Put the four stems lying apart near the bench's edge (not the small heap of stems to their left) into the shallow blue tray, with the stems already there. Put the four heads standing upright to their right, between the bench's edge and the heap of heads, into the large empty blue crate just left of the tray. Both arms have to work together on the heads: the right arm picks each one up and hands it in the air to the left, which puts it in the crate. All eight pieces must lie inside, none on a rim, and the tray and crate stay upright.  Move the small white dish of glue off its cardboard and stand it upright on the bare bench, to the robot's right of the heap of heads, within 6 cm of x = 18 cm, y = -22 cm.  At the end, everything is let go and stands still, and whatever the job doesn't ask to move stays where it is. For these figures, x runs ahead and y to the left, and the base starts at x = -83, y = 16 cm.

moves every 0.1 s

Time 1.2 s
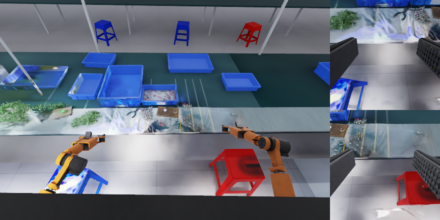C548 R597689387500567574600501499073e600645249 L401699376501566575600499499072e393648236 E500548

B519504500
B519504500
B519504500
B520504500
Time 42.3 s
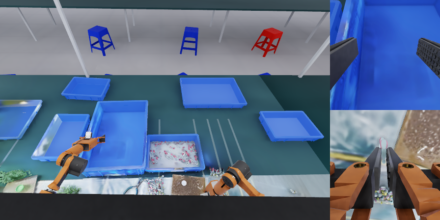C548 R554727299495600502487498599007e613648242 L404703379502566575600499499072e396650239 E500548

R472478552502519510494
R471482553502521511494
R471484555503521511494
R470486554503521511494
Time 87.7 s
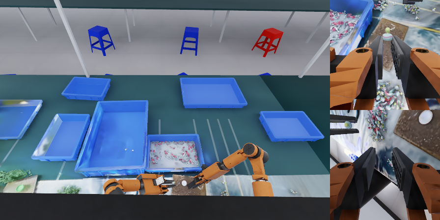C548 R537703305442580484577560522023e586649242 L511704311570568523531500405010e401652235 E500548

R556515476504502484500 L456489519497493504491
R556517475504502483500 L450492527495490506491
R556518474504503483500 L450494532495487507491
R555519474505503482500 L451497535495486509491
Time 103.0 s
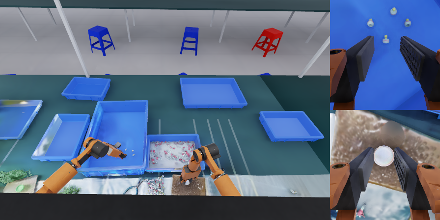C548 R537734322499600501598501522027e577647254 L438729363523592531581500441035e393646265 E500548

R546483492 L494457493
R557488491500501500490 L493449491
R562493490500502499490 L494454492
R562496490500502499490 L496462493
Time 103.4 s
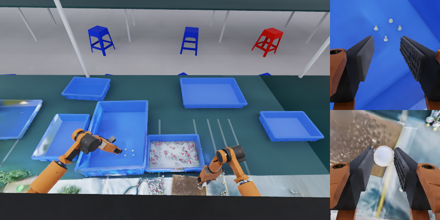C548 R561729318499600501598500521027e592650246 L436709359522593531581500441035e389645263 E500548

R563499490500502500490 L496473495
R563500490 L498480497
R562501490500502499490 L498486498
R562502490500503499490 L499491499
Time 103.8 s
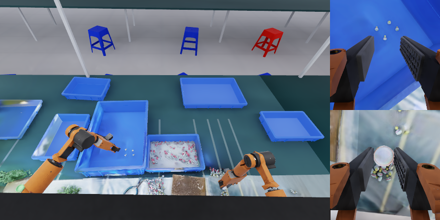C548 R587729313500600501598500518027e609648238 L435701358522593530581500441035e387645264 E500548

R562503490 L499496499
R563503491500502500490
R555505492
R547507492
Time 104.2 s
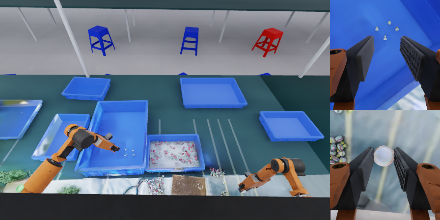C548 R612730310500600501599500516027e623645232 L435700358522593530581500441035e387645264 E500548

R530510495
R516513497
R506517499
R501520499
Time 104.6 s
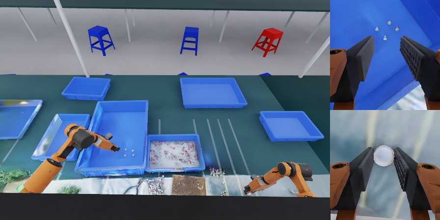C548 R619736309500600501599500515027e626644231 L435700358522593530581500441035e387645264 E500548

R500515500
R500510500
R500507500
R499505500
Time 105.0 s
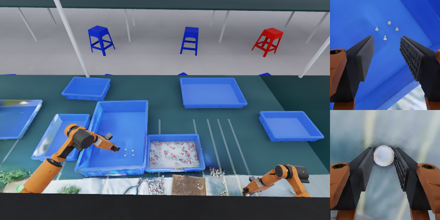C548 R619741308500600501599500515027e625644231 L435700358522593530581500441035e387645264 E500548

R500503500
hold
hold
hold
R500500500500500500517
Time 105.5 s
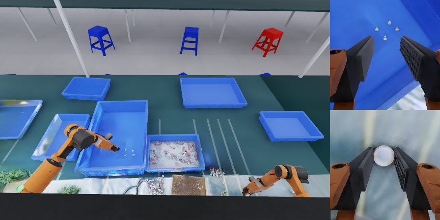C548 R619741308500600501599500515028e624644231 L435700358522593530581500441035e387645264 E500548

R500500500500500500517
R500500500500500500516
R500500500500500500505
hold
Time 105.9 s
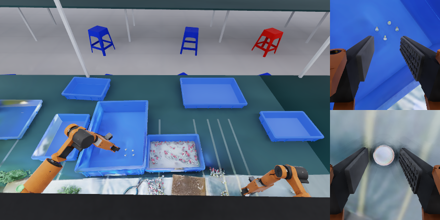C548 R619741308500600501599500515043e624644231 L435700358522593530581500441035e387645264 E500548

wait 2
R500495500
R499490500
R500478500
R500469500
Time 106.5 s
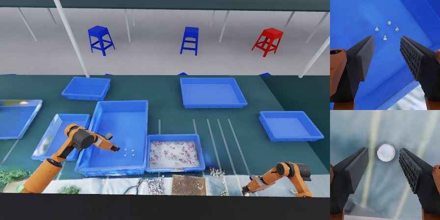C548 R618734308500600501599500516043e626644231 L435700358522593530581500441035e387645264 E500548

R501467499
R501467499
R500476500
R500485500
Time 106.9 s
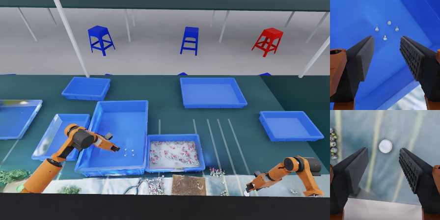C548 R618722308500600501599500516043e628642231 L435700358522593530581500441035e387645264 E500548

R500493500
hold
hold
hold
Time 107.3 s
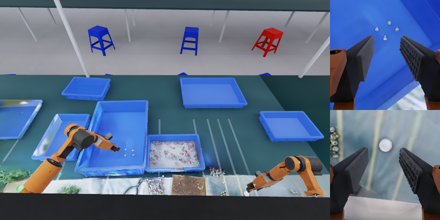C548 R618721308500600501599500516043e629642231 L435700358522593530581500441035e387645264 E500548

hold
hold
hold
hold
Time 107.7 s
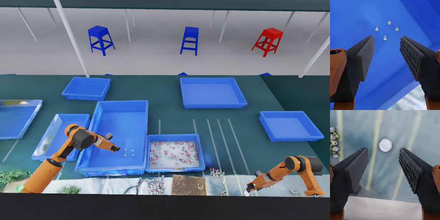C548 R618721308500600501599500516043e629642231 L435700358522593530581500441035e387645264 E500548

hold
hold
hold
hold
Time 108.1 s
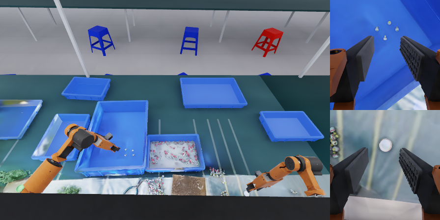C548 R618721308500600501599500516043e629642231 L435700358522593530581500441035e387645264 E500548

hold
hold
hold
hold
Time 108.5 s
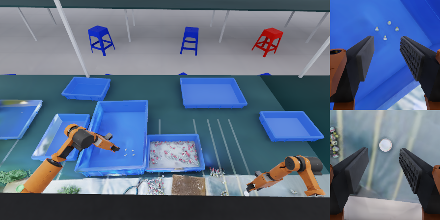C548 R618721308500600501599500516043e629642231 L435700358522593530581500441035e387645264 E500548

done
